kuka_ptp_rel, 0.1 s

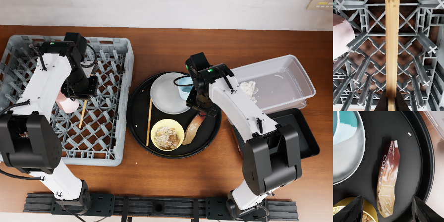R joints 23 97 76 -62 5 47, 314 -136 128, 14 -3 -99, -39 -92 -3, 49. L joints 0 102 88 -75 -3 1, 330 255 154, 0 4 -100, -2 -100 -4, 7. Camera -47 -32 912, 40 2 -92, 3 -100 -1

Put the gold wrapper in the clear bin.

R: PTP_REL {A1 0.72, A2 0.56, A3 -0.82, A4 0.81, A5 0.16, A6 1.50}
R: GRIP(48.4)
L: PTP_REL {A1 1.35, A2 -0.14, A3 -0.76, A4 0.87, A5 0.28, A6 0.83}
L: GRIP(0.0)
